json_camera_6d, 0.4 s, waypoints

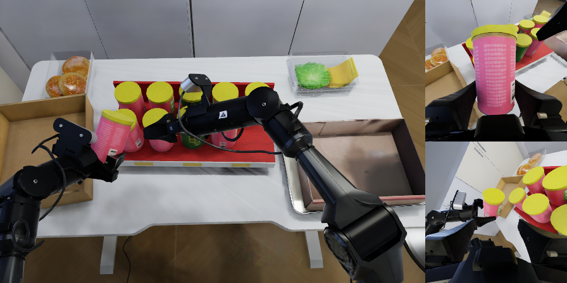R -104 -26 671, -90 16 41, 38 -16 91, 89. L -235 22 714, 30 -25 92, 90 40 -18, 68. Camera 846, 0 -48 -88
{"right": {"position": [-0.104, -0.026, 0.671], "rotation": [-0.212, -0.973, -0.087, 0.384, -0.165, 0.909], "gripper": 0.089}, "left": {"position": [-0.235, 0.022, 0.714], "rotation": [0.322, -0.881, -0.345, 0.899, 0.399, -0.179], "gripper": 0.068}}

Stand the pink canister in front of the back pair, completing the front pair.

{"right": {"position": [-0.119, -0.020, 0.667], "rotation": [-0.229, -0.970, -0.080, 0.356, -0.159, 0.921], "gripper": 0.090}, "left": {"position": [-0.218, 0.029, 0.707], "rotation": [0.349, -0.827, -0.440, 0.879, 0.452, -0.153], "gripper": 0.063}}
